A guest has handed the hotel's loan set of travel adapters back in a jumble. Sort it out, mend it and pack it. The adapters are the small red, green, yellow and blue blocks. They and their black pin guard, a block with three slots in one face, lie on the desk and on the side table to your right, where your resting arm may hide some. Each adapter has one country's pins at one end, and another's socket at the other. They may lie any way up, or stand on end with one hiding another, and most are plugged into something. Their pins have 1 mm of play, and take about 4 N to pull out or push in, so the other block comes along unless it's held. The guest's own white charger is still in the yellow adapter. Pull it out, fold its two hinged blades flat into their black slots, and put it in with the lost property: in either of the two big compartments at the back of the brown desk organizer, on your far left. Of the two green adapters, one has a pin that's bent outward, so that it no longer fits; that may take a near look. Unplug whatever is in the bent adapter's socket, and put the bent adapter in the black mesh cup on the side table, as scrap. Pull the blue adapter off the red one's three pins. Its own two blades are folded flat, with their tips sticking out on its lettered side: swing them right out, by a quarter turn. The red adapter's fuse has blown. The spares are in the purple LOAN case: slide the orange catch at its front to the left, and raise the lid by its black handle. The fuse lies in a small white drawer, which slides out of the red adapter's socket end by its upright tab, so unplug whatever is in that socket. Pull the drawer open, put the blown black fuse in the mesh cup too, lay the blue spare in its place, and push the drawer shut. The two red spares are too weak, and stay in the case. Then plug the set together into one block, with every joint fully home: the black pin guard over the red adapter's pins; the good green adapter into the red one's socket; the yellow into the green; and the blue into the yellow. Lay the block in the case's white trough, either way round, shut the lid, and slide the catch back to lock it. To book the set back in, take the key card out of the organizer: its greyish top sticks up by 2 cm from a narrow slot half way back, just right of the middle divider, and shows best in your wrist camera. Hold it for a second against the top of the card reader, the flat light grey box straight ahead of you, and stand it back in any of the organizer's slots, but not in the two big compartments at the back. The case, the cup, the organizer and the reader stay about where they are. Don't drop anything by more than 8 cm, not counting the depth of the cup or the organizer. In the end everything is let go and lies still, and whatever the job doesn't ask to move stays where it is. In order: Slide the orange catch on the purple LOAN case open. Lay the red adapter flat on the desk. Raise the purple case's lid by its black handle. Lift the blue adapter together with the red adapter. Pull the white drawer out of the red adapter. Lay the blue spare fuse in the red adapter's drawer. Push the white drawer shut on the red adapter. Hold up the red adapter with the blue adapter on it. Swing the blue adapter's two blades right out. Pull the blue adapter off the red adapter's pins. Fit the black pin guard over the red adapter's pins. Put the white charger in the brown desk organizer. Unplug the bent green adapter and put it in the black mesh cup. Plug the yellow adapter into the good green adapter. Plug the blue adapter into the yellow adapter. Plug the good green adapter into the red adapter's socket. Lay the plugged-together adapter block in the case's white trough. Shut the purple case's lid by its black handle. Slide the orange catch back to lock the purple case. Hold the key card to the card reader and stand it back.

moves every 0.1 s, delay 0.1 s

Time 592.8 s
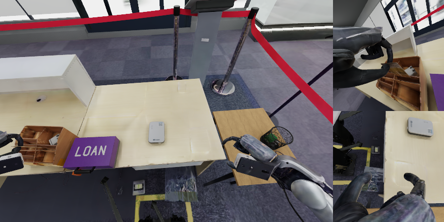C555 R554616286442581509492483598060e613587204 L367606287502597526497526403000e359562193

L534488508503504499500
L535489508503505499500
L536489509503505499500
L522491507502503500500
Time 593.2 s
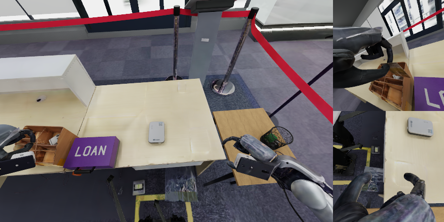C555 R554616286442581509492483598060e613587204 L379603290504596528492528404000e360563194

L523493507502503499500
L530494508502504499500
L538493509503505499500
L523493507503503499500
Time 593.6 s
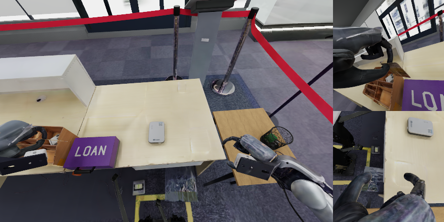C555 R554616286442581509492483598060e613587204 L390601292506595529487530405000e362567198

L523496507503503499500
L530500508503504499500
L538500509503505498500
L524498507502503499500
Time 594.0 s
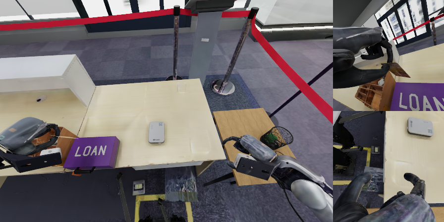C555 R554616286442581509492483598060e613587204 L401601295508594532483533407000e366571201

L524498508502503499500
L530501509503504499500
L538502509503505498500
L524500507502502498500
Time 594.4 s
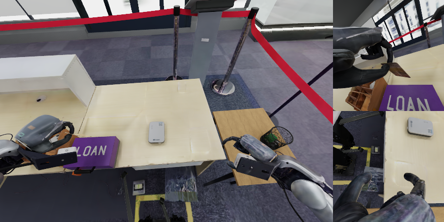C555 R554616286442581509492483598061e613587204 L414603298511593535478536409000e371576207

L523500507502502499500
L529503508502504500500
L537504509502505498500
L523500507502503498500
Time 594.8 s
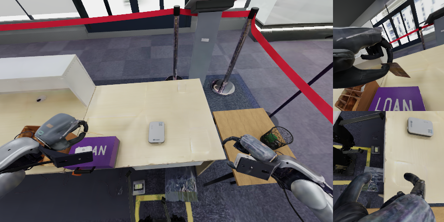C555 R554616286442581509492483598061e613587204 L425605301513592536474538411000e376580211

L523501507502503499500
L529505509503503500500
L537505509503504498500
L524501506502503498500
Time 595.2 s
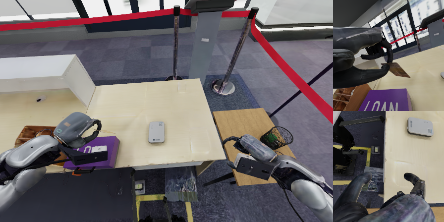C555 R554616286442581509492483598061e613587204 L436607303515591538470541414000e383584216

L523502507502503499500
L529506509502504499500
L537507508502505498500
L524502506502503499500
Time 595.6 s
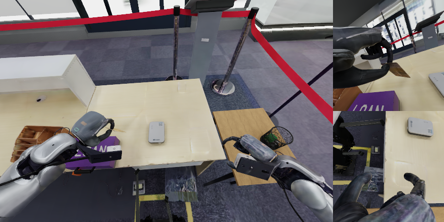C555 R554616286442581509492483598061e613587204 L446610306518590539466543416000e389586220

L523506506502503499500
L526512508502503499500
L533516507502504498500
L522508505502502499500
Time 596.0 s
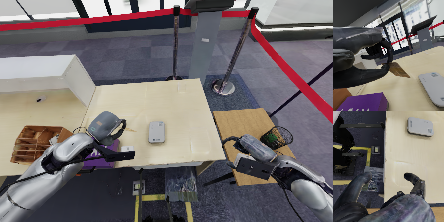C555 R554616286442581509492483598061e613587204 L456615309520589541463546419000e397588224

L522509505501502499500
L526513508502503499500e520499513
L533516507502505499500e525499514
L520507507
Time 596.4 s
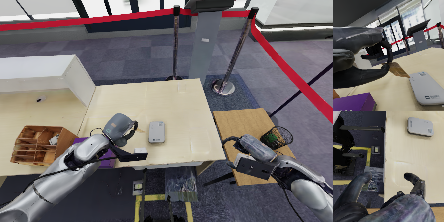C555 R554616286442581509492483598061e613587204 L465620310522588542460547421000e404589227

L520508506501502499500
L522513506501503499500
L525513505501503499500
L521509505502502499500
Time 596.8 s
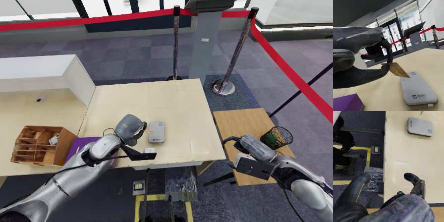C555 R554616286442581509492483598061e613587204 L474626313524587542458549424000e413589231

L515505503
L508506502
L504508502
L502509501
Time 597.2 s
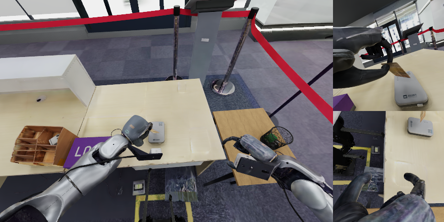C555 R554616286442581509492483598061e613587204 L477630314525587543457550425000e418588232

L502506501
L502504501
L502504501500501500500
L502504501
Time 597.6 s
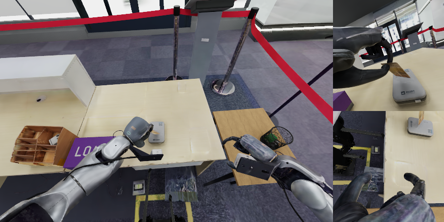C555 R554616286442581509492483598061e613587204 L478633314525587543457550425000e421588233

L501503501
L501503501
L501502501
hold
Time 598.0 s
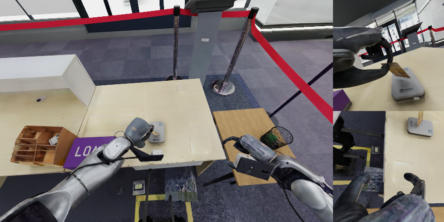C555 R554616286442581509492483598061e613587204 L478634314525587543457550425000e422588233

hold
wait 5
L500502500
L500504500
L500505500
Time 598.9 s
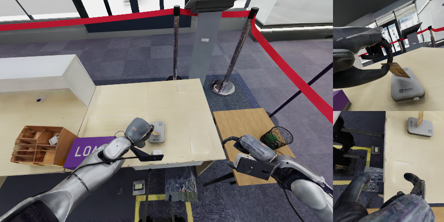C555 R554616286442581509492483598061e613587204 L478635314526587543457550425000e423587234

L500504500
L500504501
L501504501
L501504501501501500500
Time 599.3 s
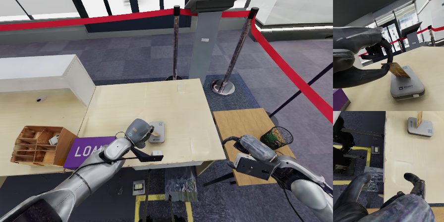C555 R554616286442581509492483598061e613587204 L478636314526586543457550425000e424587234

L500500500500500500500
L500500500500500500500
hold
L499502500
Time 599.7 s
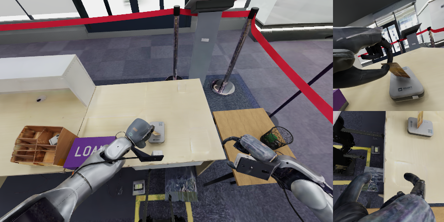C555 R554616286442581509492483598061e613587204 L478637314526586544456551426000e425587235

hold
hold
hold
hold
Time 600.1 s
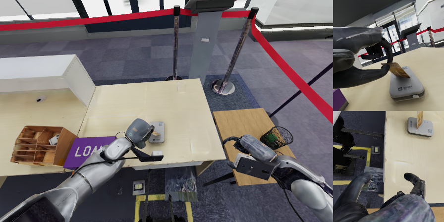C555 R554616286442581509492483598061e613587204 L478637314526586544456551426000e426586235

hold
hold
hold
hold
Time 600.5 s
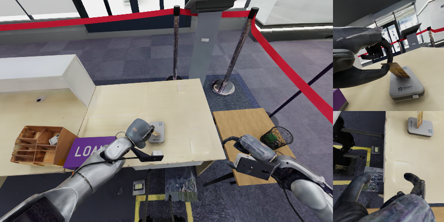C555 R554616286442581509492483598061e613587204 L478637315526586544456551426000e426586235

hold
hold
hold
L497482499
